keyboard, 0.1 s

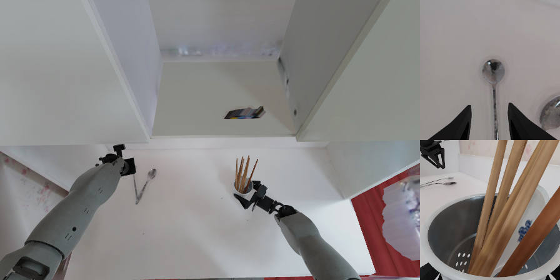R 135 889 315, -82 9 57, 57 1 82, 76. L -378 876 401, -10 94 34, 97 1 25, 36. Base. Camera 943, 0 84 54, 100 0 0

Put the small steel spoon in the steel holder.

R> x14 L> d5 f3 s2
